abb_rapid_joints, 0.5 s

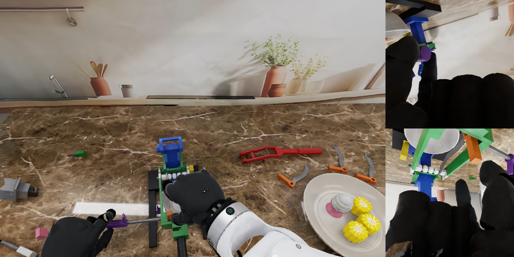R joints -70 -49 27 -120 -51 28 10, 364 30 164, -4 71 -70, -99 -14 -9, 25, tips 5 -130 199, 15 -160 189, -25 -133 94, -8 -135 88, 8 -125 80. L joints 117 -50 -67 -99 72 15 48, 349 174 103, 49 -65 -58, 80 8 59, 13, tips -1 138 196, 5 154 185, -23 131 94, -13 128 84, 4 124 76. Camera 160 -10 625, 69 0 -73, 0 -100 0
T_ROB_R: MoveAbsJ [-69.6,-49.2,26.9,-119.7,-50.9,27.7,9.9], vmax, fine, tool0;
T_ROB_R: g_MoveTo 24.8;
T_ROB_R: Set_thumb [4.8,-130.3,199.2];
T_ROB_R: Set_index [15.2,-160.0,188.7];
T_ROB_R: Set_middle [-25.5,-133.3,93.9];
T_ROB_R: Set_ring [-7.9,-135.4,87.9];
T_ROB_R: Set_little [8.2,-124.8,79.8];
T_ROB_L: MoveAbsJ [117.3,-49.8,-66.9,-99.2,71.7,14.7,47.7], vmax, fine, tool0;
T_ROB_L: g_MoveTo 13.3;
T_ROB_L: Set_thumb [-1.1,138.1,195.7];
T_ROB_L: Set_index [5.2,154.4,185.4];
T_ROB_L: Set_middle [-22.8,130.7,94.1];
T_ROB_L: Set_ring [-13.1,128.4,84.4];
T_ROB_L: Set_little [4.4,123.6,75.9];

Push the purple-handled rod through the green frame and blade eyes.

T_ROB_R: MoveAbsJ [-70.6,-51.4,25.4,-115.4,-52.0,26.5,6.7], vmax, fine, tool0;
T_ROB_R: Set_little [8.3,-124.7,79.9];
T_ROB_L: MoveAbsJ [118.3,-50.7,-66.9,-99.4,71.8,16.1,48.2], vmax, fine, tool0;
T_ROB_L: g_MoveTo 0.0;
T_ROB_L: Set_thumb [-1.3,138.2,195.7];
T_ROB_L: Set_index [5.2,154.4,185.5];
